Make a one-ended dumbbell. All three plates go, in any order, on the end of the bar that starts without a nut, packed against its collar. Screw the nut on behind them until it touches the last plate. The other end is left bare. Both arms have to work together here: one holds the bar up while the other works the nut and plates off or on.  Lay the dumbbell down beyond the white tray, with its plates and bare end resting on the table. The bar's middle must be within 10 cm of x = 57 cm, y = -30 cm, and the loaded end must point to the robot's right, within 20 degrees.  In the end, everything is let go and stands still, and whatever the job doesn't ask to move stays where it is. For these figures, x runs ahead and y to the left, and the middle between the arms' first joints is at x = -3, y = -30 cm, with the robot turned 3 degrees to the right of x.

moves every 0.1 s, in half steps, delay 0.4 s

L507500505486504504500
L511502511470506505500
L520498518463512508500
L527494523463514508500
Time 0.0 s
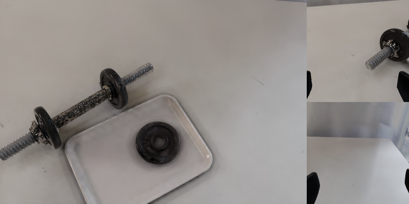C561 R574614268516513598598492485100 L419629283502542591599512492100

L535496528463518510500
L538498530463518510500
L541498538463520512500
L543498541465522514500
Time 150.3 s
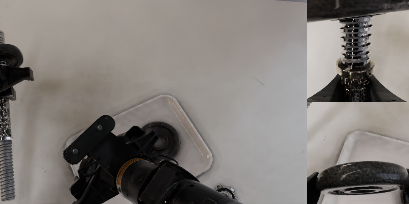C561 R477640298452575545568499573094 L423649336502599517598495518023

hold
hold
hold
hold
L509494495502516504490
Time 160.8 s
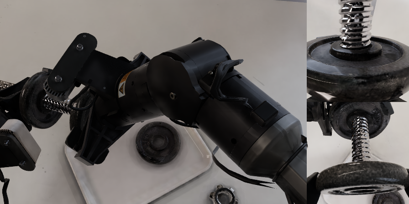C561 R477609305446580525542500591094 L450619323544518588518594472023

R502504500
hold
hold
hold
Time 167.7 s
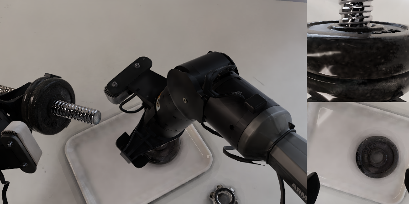C561 R500635308478596515570506571099 L449623322542524587515593467023

R511524511497508492500 L506478499509502495490
R511520509497508492500 L506478499509502495490
R509518507497506494500 L506480501509502495490
R509518507497506494500 L504478502509502495490
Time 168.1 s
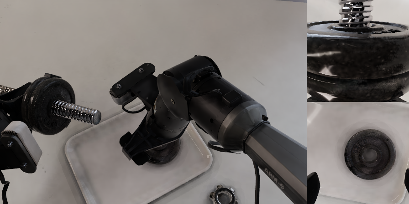C561 R502642310485598513576503565099 L449623322542524587515593467023

R509518507499506494500 L504478500509502495490
R509516507499504494500 L506480499507502495490
R507510505 L506480501507502495490
R504504504 L504480502507502495490
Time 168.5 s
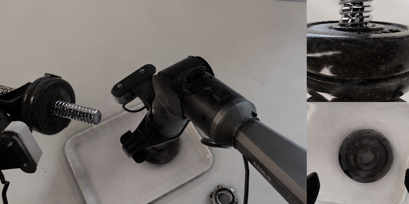C561 R502645311488599512578502562099 L449623322542524587515593468023

R504500502 L504480502507502495490
R504500502 L504480502507502495490
R504502500 L504482502507502495490
L504482502507502495490
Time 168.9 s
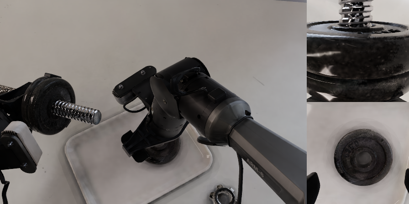C561 R503647312490599512579501561099 L449623322542524587515594468023

L506482499508502497490
L506482499508502497490
L504482502508502497490
L504484502508502497490
L504484502508502497490
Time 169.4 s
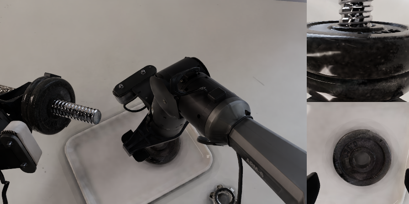C561 R503647312490599512579500561099 L450622322542523587515593468023

L504486500508502497490
L504486500508502497490
L504484500508502497490
L504484500507502495490
L504484500507502495490
L506484499507502495490
L506484499507502495490
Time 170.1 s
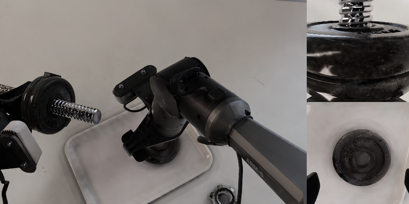C561 R503647312491599512579500561099 L450622322543523588515594468023

R497518506496502496500 L504484500507502495490
R495536511491502493500 L504484502507502495490
R495532513491502493500 L504482502507502495490
R495530511493500495500 L506482499507502495490
R495524511 L506480499507502495490
R493516509 L506480499507502495490
R495516509 L504480502507502495490
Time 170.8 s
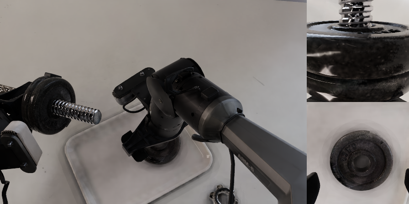C561 R503652313494599508580500560099 L450622322543523587515594468023

R495514509 L504480500507502495490
R495516509 L504480500507502495490
R495518507 L504480502507502495490
R495520507 L504480502507502495490
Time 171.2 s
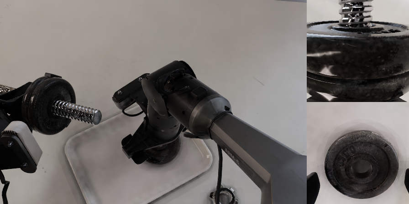C561 R503656312496600505580500560099 L450622322543523587515594468023

R495520507 L504480502510502497490
R497518506 L504480502510502497490
R497510506 L504480502510502497490
R497504506 L504480502510502497490
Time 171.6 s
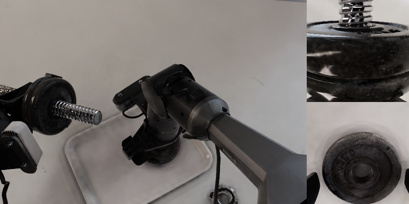C561 R503658313496600505580500560099 L450623322543524587515593467023

R495502507 L504480502510502497490
R495502507 L504480502510502497490
R495502507 L504480502509502495490
R497500506 L504480502507502495490
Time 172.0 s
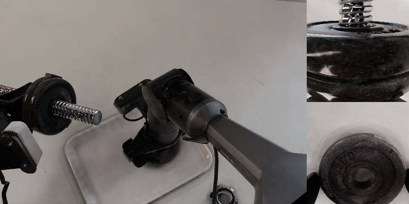C561 R503660313496600505580500560099 L450623322543524587515593467023

R498500504 L506480501507502495490
L506480499507502495490
L506480499507502495490
L504482502507502495490
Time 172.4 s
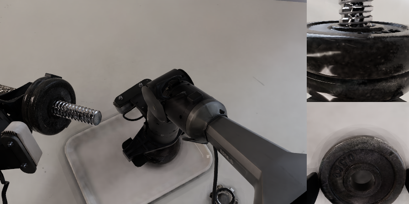C561 R503661313495600506580500560099 L450623322543524587514594468023

L506482501507502495490
L506482499507502495490
L506482499507502495490
L504482502507500495490
R500498500498500500471 L504482502507500495490
R500498500498500500471 L504482502507502495490
R500498500500500500478 L504482500507502495490
R500498500500500500478 L504482500507502495490
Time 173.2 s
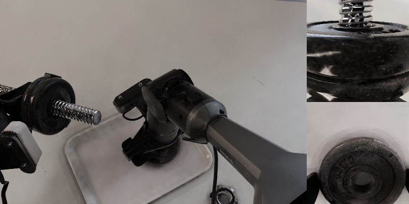C561 R503661313495600506580500560099 L450622322543523587514594468023

R500498500500500500478 L506482499507502495490
R500478500 L504482500508502497490
R500458500 L504482502508502497490
R500442500504500500490 L504484502507502495490
R500426502508500501490 L504484500507502495490
R504420500525498505490 L504484500507502495490
R508416497539496508490 L506482501508502497490
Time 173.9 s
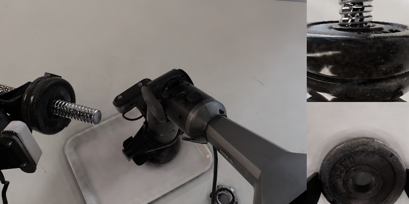C561 R503661313496600505580500560093 L450622322543523587515594468023

R507424493549492510490 L506482499507502495490
R505432493554488514490 L504484500507502495490
R500434496554486518490 L504484502508502497490
R496434498553484522490 L504482502507502495490
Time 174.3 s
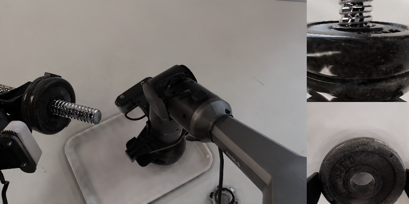C561 R506654310498600509579496561093 L450622322543523587515594468023

R488432501554482528490 L506482499507502495490
R482430502552480532490 L506482499507502495490
R474428501550478535490 L504482502508502497490
R470424499546476537490 L504482502508502497490
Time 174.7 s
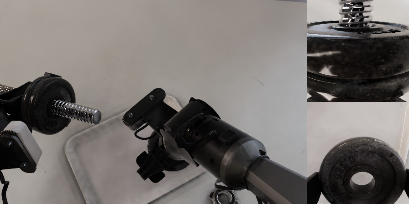C561 R510649306493595532575484564093 L450622322543523587515594468023

R464422498545476541490 L504484502508502497490
R460420499541474544490 L504484502508502497490
R458420501538476548490 L504482502507502495490
R456418501536474550490 L504482502507502495490
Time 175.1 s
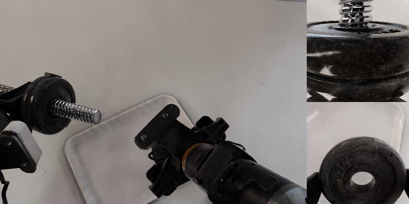C561 R511645304478584549571479568093 L450622322543523587515594468023

R450416500532472553490 L504482502507502495490
R445412496530470553490 L504482502507502495490
R441410495524470554490 L504482502507502495490
R441410493520470556490 L504482502507500495490
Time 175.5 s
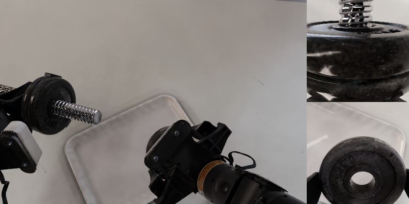C561 R507641302457570557565480573093 L450622322543523587515594468023

R439416493516468555490 L504482502507500495490
R439422491512466553490 L504482502508502497490
R449430492509470545490 L504482502508502497490
R457432495510476537490 L504482500508502497490
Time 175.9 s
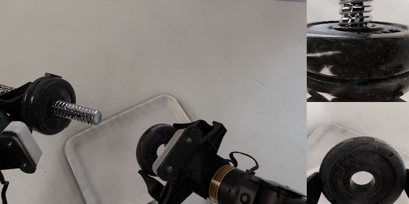C561 R501634301436553555558487580093 L450622322543523587515594468023

R464430500510482533490 L506484499508502497490
R468432502510484531490 L504484500508502497490
R470432501510486531490 L504484500508502497490
R474436501509488529490 L504484500508502497490
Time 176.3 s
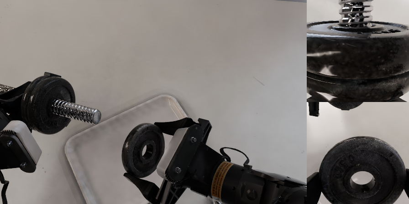C561 R494632299420540544547497588093 L450622322543523587515594468023

R478438502511490525490 L504484500508502497490
R484442504510494521490 L504484500507502495490
R487442506510496519490 L504484500507502495490
R489444505510496517490 L506484499507502495490
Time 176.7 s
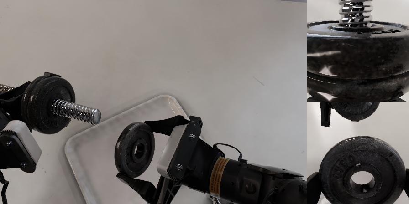C561 R491630298415534539542500591093 L450622322543523587515594468023

R489444505510496517490 L506484499507502495490
R490450503508498515490 L504482500507502495490
R494462499507498511490 L504482500507502495490
R496476498505500507490 L504482500507502495490
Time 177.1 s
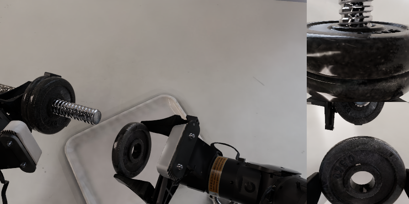C561 R491629299413532538541501591093 L450622322543523587515594468023

R498488502 L506482499507502495490
R500496502 L506482499507502495490
L506482499507502495490
L504482500507502495490
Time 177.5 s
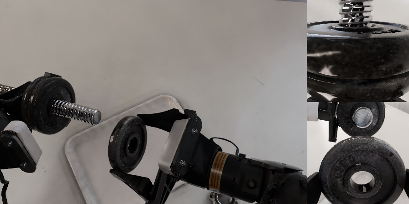C561 R489623299411525538539500592093 L450622322543523587515594468023

L504482500507502495490
L504482500507502495490
L506482499507502495490
R485462506503498506490 L506482499507502495490
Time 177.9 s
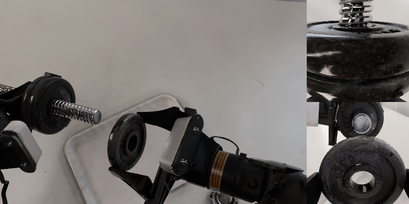C561 R489623299411524539540501592093 L450622322543523587515594468023

R470424516506498513490 L504482500507502495490
R458422521506498515490 L504480502507502495490
R454440519504498514490 L504480502509502495490
R469474512501500506490 L506480501510502497490
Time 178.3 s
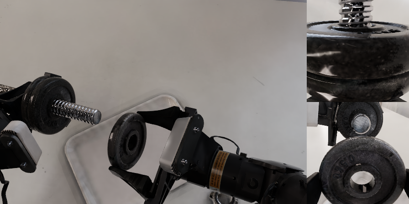C561 R489622300411524539540500592093 L450622322543523587515594468023

R485496508 L506480501510502497490
R497510508 L504480502510502497490
R499514508496502496490 L504480502510502497490
R499512508 L504480502509502495490
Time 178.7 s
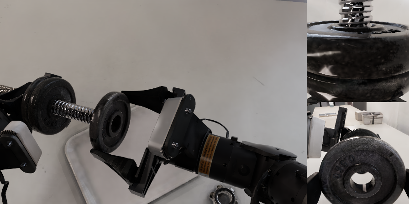C561 R482609302409513538538499592093 L450622322543523587515593467023

R499510506 L504480502509502495490
R498508504 L504480502509502495490
R498506502 L506478501509502495490
L506476501509502495490
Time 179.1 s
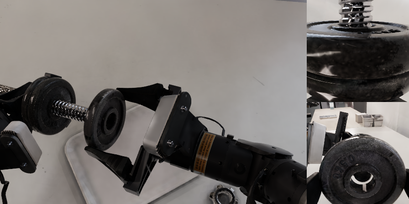C561 R482609303409514539539499592093 L450622322543523587514594468023

L506478499509502495490
L504478502509502495490
L504476502509502495490
L504476502509502495490
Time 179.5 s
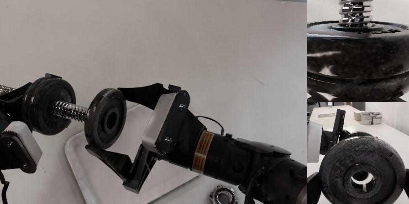C561 R482611304409515539540500592093 L450623322543524587514593467023

L506478499509502495490
R496502500 L506478499509502495490
R492504501 L506478501509502495490
R488506503 L504478502509502495490
R487506506 L504478502509502495490
R491504507 L506478499509502495490
R491502509 L506478499509502495490
R489502509 L506478501509502495490
R489502507 L504478502509502495490
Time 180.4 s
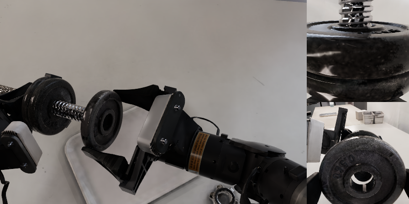C561 R480612303409516538538501592093 L450623322543524587514593467023

R491502505 L506478499509502495490
R496500502 L506478501509502495490
L506478501509502495490
L506478501509502495490
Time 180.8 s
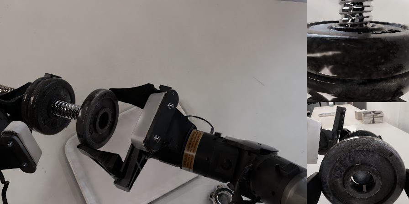C561 R478612304409516539539501592093 L449623322543524587514593467023

L506478501509502495490
L506478501509502495490
L506478499509502495490
L506478499509502495490
L506478499509502495490
L506478499509502495490
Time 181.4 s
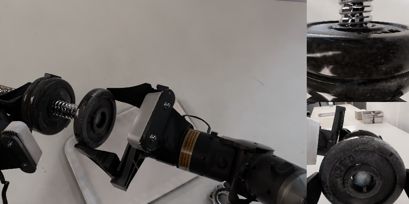C561 R478613305409516539539500592093 L449623322542524587514593468023

L506478499509502495490
L506478499509504495490
L506478501509504495490
R477504509 L506478501509502495490
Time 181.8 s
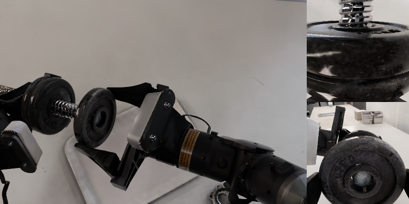C561 R478612305409515539539500592093 L449623322542524588515593468023

R456510517 L506478501509502495490
R442512523 L504478502509502495490
R444512522 L504478502509502495490
R460506517 L504478502509502495490
